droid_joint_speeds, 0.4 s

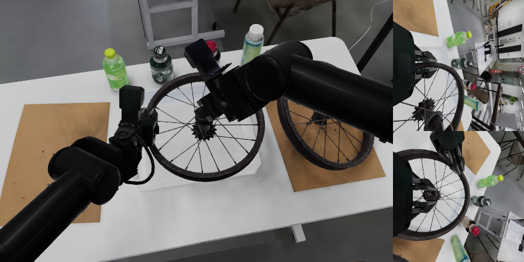R joints -78 -20 89 -67 -105 50 -29, 576 -29 175, 38 21 -90, 50 -87 1, 30. L joints -42 32 -63 -79 65 20 26, 610 120 122, 79 -22 -58, -26 -96 0, 17. Camera 142 49 892, 46 -6 -88, -12 -99 0

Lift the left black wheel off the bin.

[0.23, 0.04, -0.24, -0.04, -0.50, -0.38, -0.92, 0.72, 0.00, 0.00, 0.00, 0.00, 0.00, 0.00, 0.00, 1.00]
